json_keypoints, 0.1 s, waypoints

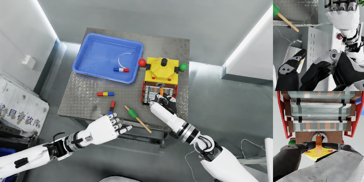R 515 -85 138, 96 18 -23, -18 98 0, 10, tips -5 121 208, -5 149 201, -15 117 145, -33 120 143, -51 125 142. L 349 16 162, 11 -84 -53, 5 -53 84, 42, tips 86 94 178, 88 165 183, 74 120 126, 90 120 117, 107 125 111. Camera 220 -48 799, 40 9 -91, 21 -98 0
{"right": {"points": [400.3, -106.7, 165.0, 518.0, -100.1, 137.9, 512.4, -70.2, 138.0], "thumb": [-4.6, 121.5, 207.5], "index": [-5.2, 149.2, 201.3], "middle": [-15.4, 116.8, 145.3], "ring": [-33.1, 120.0, 143.2], "little": [-50.7, 124.7, 142.5]}, "left": {"points": [335.2, 116.0, 226.5, 350.4, -0.9, 188.5, 347.5, 32.1, 136.2], "thumb": [86.4, 94.1, 177.5], "index": [88.3, 164.9, 182.8], "middle": [74.2, 119.9, 126.0], "ring": [89.7, 120.5, 117.1], "little": [107.4, 124.6, 110.7]}}

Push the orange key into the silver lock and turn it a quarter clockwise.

{"right": {"points": [396.6, -108.6, 167.0, 513.2, -95.8, 140.0, 509.4, -76.2, 140.0], "thumb": [-4.7, 120.4, 208.1]}, "left": {"points": [334.9, 116.8, 225.8, 350.2, -1.6, 190.1, 347.0, 34.0, 133.5], "thumb": [86.3, 95.6, 177.4]}}
